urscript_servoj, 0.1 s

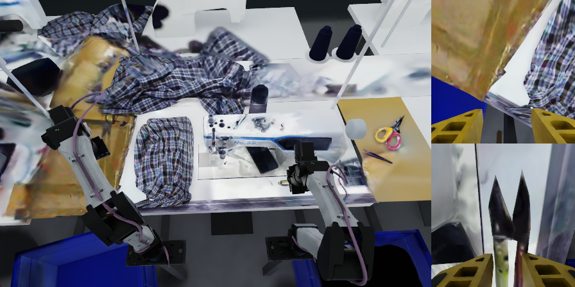R joints -2 63 40 -51 2 84, 217 -264 92, 29 -5 -96, -96 -7 -28, 22. L joints 34 85 95 -80 1 3, 258 421 260, 28 17 -95, 51 -86 0, 40. Camera -174 21 976, 55 0 -84, -3 -100 -2
servoj([-0.0427, 1.0972, 0.7022, -0.8838, 0.0383, 1.4699]) # right
rq_move(196) # right
servoj([0.5879, 1.4918, 1.6569, -1.4008, 0.0169, 0.0599]) # left
rq_move(147) # left

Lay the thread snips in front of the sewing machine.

servoj([0.2007, 1.0994, 0.6887, -0.8577, 0.1346, 1.7487]) # right
rq_move(255) # right
rq_move(149) # left
